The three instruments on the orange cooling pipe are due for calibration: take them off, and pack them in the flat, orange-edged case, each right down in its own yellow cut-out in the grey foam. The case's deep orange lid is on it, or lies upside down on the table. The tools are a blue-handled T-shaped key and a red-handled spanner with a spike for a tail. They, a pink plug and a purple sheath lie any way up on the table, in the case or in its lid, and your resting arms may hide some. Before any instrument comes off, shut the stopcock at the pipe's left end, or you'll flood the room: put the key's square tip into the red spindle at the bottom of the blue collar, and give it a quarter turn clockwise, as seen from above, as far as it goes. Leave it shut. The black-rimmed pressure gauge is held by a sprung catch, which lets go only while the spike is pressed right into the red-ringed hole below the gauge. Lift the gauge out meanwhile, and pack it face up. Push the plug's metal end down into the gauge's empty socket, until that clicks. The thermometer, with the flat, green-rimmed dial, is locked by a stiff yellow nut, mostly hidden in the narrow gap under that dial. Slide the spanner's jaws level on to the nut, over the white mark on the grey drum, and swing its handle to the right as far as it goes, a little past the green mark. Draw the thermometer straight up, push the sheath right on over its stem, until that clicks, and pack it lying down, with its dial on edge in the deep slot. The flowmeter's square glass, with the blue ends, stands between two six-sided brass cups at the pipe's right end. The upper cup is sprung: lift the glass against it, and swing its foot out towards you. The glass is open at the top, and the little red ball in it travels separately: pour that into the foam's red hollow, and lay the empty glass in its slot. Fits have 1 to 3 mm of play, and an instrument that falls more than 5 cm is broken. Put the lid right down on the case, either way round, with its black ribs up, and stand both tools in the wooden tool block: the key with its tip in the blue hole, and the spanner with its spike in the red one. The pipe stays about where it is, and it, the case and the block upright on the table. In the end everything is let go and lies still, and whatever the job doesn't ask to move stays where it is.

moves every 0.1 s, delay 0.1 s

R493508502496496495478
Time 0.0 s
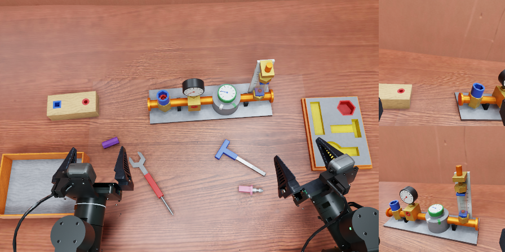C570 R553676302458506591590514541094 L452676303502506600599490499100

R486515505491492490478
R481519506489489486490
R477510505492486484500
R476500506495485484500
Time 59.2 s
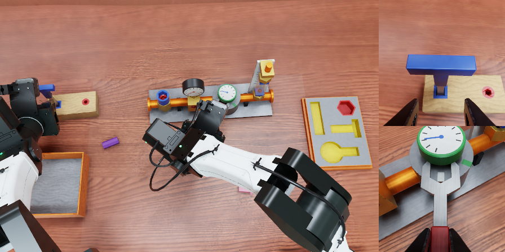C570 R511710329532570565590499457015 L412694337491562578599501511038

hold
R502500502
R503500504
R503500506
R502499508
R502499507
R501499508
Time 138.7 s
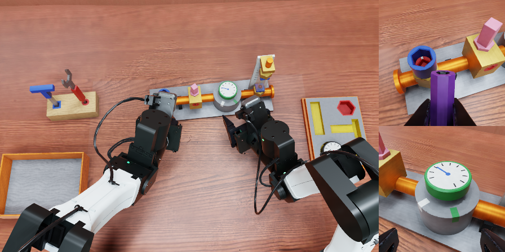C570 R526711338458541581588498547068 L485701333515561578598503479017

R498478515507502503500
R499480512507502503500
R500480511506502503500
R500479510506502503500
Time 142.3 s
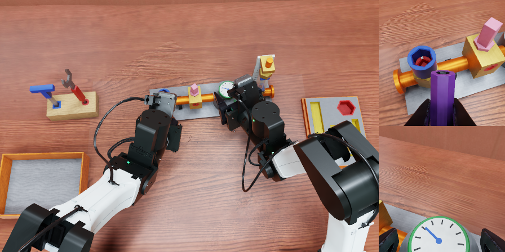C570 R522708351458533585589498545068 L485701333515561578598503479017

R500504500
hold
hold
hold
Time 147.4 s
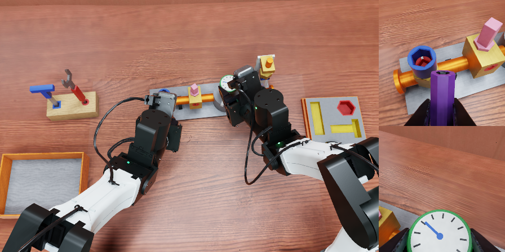C570 R522698351457539581588498548047 L485701333515561578598503479017

R498470501506497504490
R497476500505497503490
R496476500505497503490
R496476500506497504490
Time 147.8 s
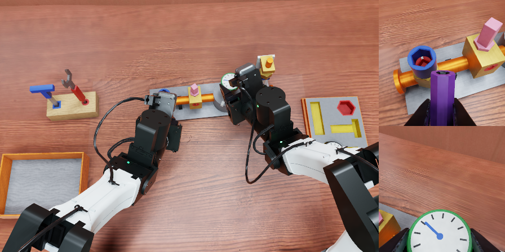C570 R522697351457539581588498547047 L485701333515561578598503479017

R496475500506497504490
R495479500505497503490
R494487499503496502490
R495495499501497501490
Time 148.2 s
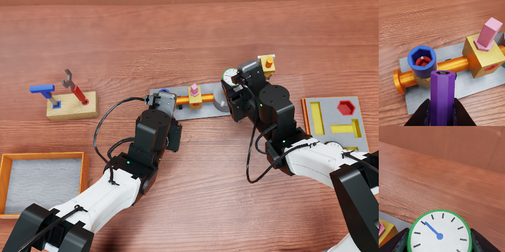C570 R523692352457535583588497547047 L485701333515561578598503479017

R496498499500497501490
R497498500
R498498500
R499498501
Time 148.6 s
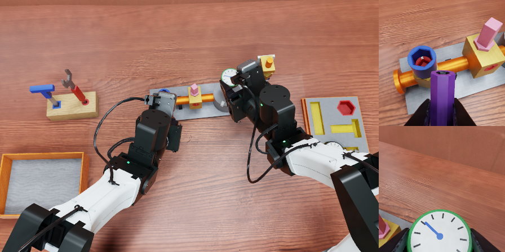C570 R522691351454535582587498549047 L485701333515561578598503479017

R499498501
R500498501
R500498501
R500498501
R500498501
hold
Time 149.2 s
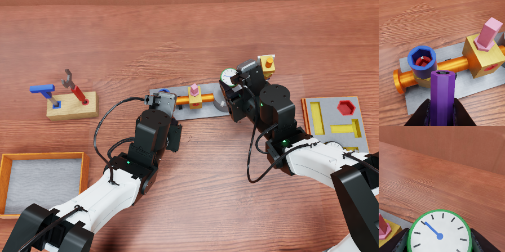C570 R522691351454534582587498550047 L485701333515561578598503479017

hold
hold
hold
R501500492494501505490 L510504496503507497490
R502500485488501510490 L521508492505515495490
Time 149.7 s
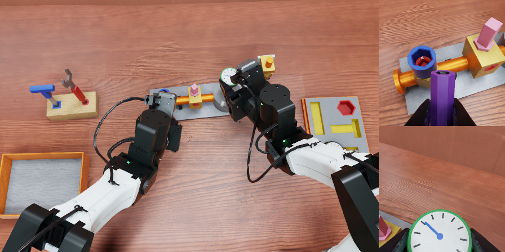C570 R522691350454537581587500549047 L486700333519557580597501477017

R502497480485502515490 L529515486504521495490
R501499476483502517490 L533523482502525496490
R501506473480501518490 L535526480502526496490
R502511470478501518490 L536526479502527496490
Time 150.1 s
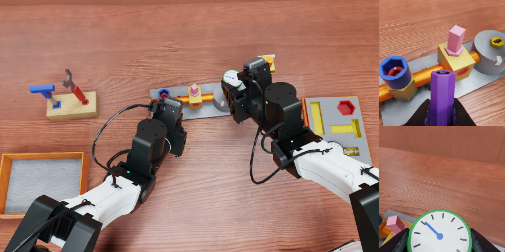C570 R522685346450539577587518547047 L494702331536548580592497460017

R503514469476501518490 L537525478503528496490
R502514468476501518490 L537524477503528496490
R501513469477501518490 L536524476503528497490
R500513471478501516490 L533522476502526497490
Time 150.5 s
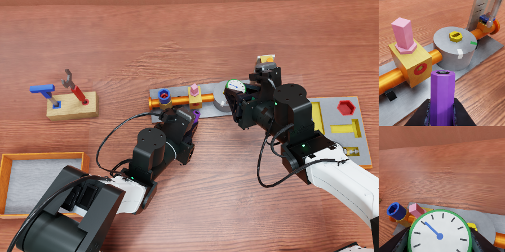C570 R524684339444545570582541539047 L503707328557539572579495439017

R500515475482500513490 L526518479501521498490
R500516482487500508490 L524512483501518498490
R500518486490500504490 L523507487501516498490
R500520489492500502490 L522504490502514498490
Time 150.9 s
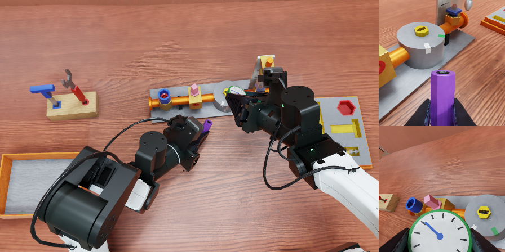C570 R524683335440546566578553534047 L509711324569536562568493427017

R501519490493500501490 L520501494502511498490
R501519490494500500490 L517498497502508499490
R502519491494500499490 L515496498501506500490
R501515493496500499490 L514495500501505500490
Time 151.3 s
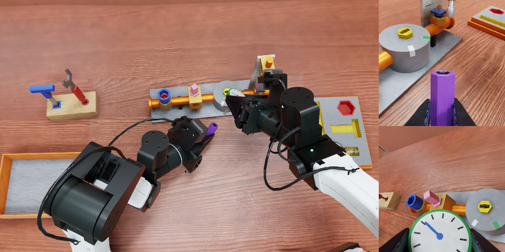C570 R524685334440547564577555532047 L511711323573535558564493424017

R500509496 L513492500502505500490
R500506498 L513488502503504499490
R500503500 L512488501503504499490
R500503500 L512488501504504499490
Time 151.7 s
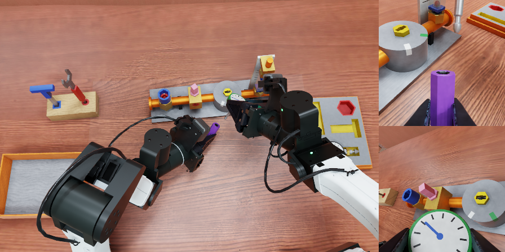C570 R524687333440549564578555531047 L512711324574536557563492423017

R500503500 L510490500503504499490
R501502500 L510491500503504499490
R500502500 L510491500503504499490
L510491500503504499490
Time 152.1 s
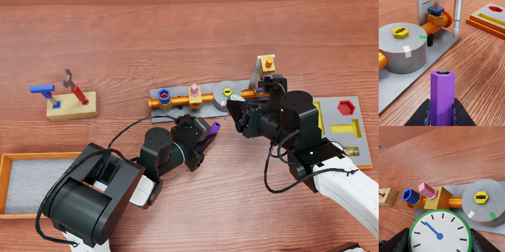C570 R524687333440549564578555531047 L513710324574536557563493423017

L508492500503503499490
R501502501 L505495499
R501502501 L502499499
hold
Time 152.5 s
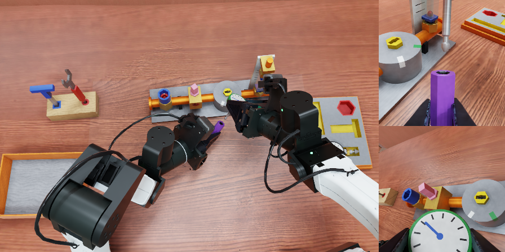C570 R524687333440549564578555531047 L515709324576535556561494421017

hold
hold
hold
hold
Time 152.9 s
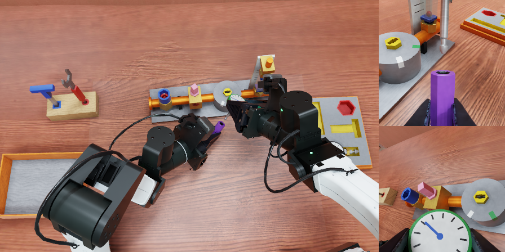C570 R524687333440549563578555531047 L515708324576534556561494421017

hold
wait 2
L501500501
L502499501
L502498502
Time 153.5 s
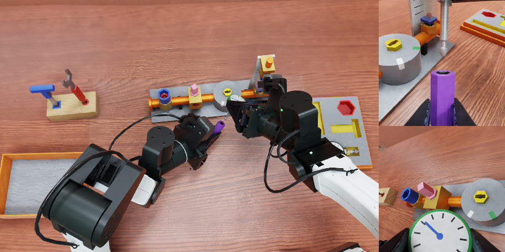C570 R524687333440549563578555531047 L515708324576534556561494421017

L502498503
L502498503
L503497503
L502498502
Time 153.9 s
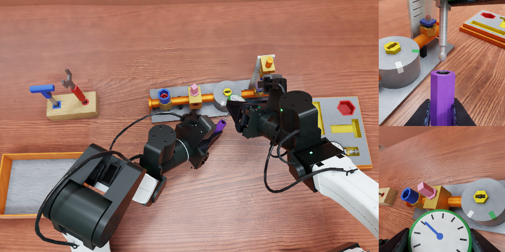C570 R524687333440549563578555531047 L516708324576534555560494420017

L500498502
L499498502
L499498502
L499498502
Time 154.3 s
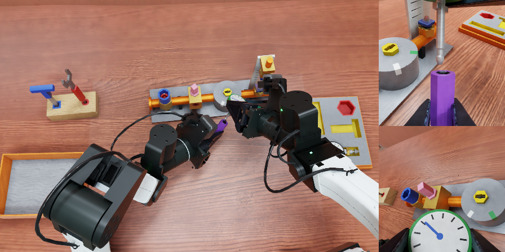C570 R524687333440549563578555531047 L517708324576534555560494420017

L499499502
L499500502
hold
hold
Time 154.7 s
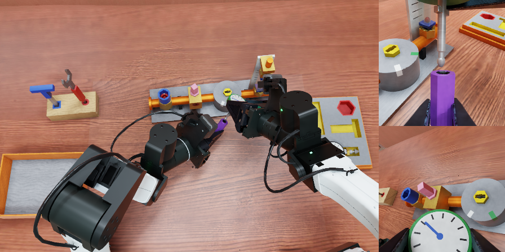C570 R524687333440549563578555531047 L516707325576534555560494420017

hold
hold
hold
L501499500
L501498500
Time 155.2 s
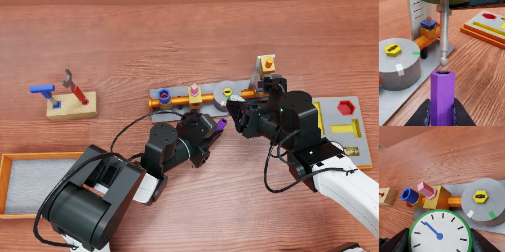C570 R524687333440549563578555531047 L516707325576534556561495421017

L501497501
L501496501
L502497501
L502497501
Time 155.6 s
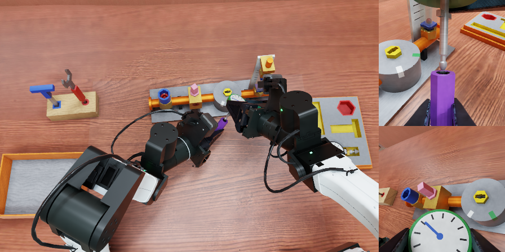C570 R524687333440549563578555531047 L517706325576534556561495421017

L502497501
L502496502
L502496501
L501498501
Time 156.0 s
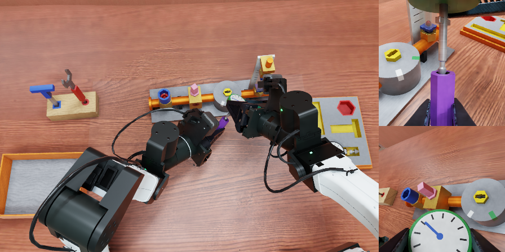C570 R524687333440549563578555531047 L517705326576534556561495421017

hold
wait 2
L501498501
L503495503
L504492504
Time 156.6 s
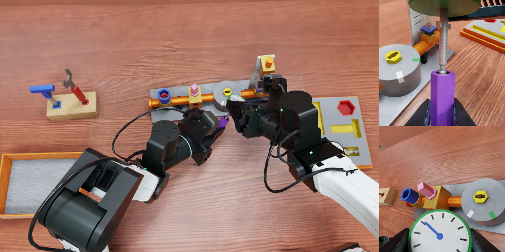C570 R524687333440549563578555530047 L517705326576535555561494421017

L505490504
L505490504
L505491504
L505491504
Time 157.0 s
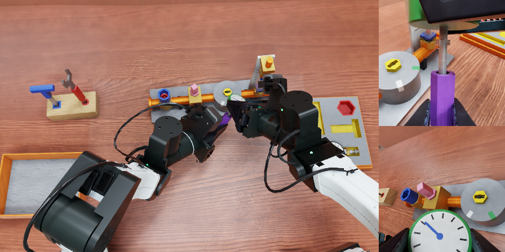C570 R524687333440549563578555530047 L519702327576535555561494421017

L504491504
L504491504
L505491504
L505491505
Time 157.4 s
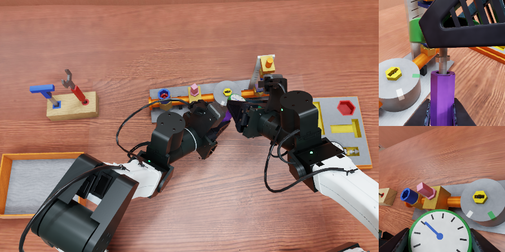C570 R525687333440549564578555530047 L520700328576535555561494421017

L505489505
R498500499 L505490504
R498500498 L504490504
R498500498 L504490504
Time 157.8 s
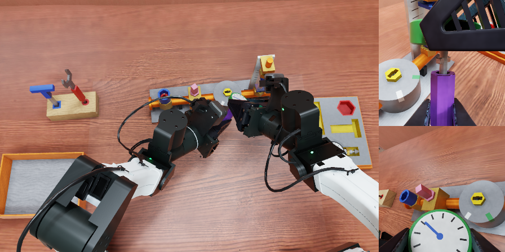C570 R525687334441549564578555530047 L521700329575536555561494421017

R498500498 L504490503
R498500498 L503490503502500498490
R498500498 L503490503502500498490
R498500498 L503490503502500498490
R498500498 L503491503502500498490
R498500498 L502493502
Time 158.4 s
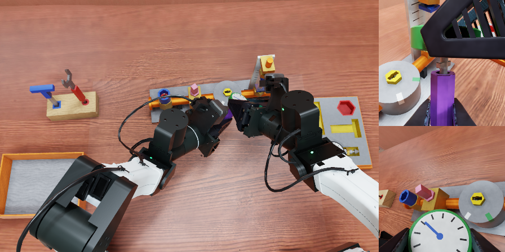C570 R525687334441549564578555530047 L522698329575535556561494421017

R499501498 L501498500
R499501499 L501498500
R499501498 L501498500
R499501499 L501498500
R499500499
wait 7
L500500500501501500516
L500500500501501500516
L500500500500501500513
